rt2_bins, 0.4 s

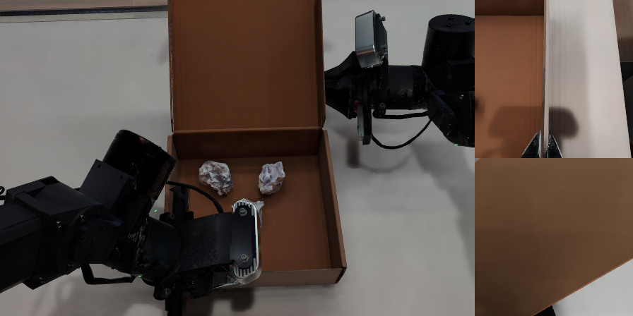R 507 -90 81, 17 98 -11, 98 -18 -4, 0. L 263 27 46, -1 -63 -78, -100 3 -1, 2. Camera 76 24 600, 53 -3 -85, -5 -100 0

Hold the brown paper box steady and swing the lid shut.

0 104 127 151 134 127 135 255 128 128 128 128 128 128 255
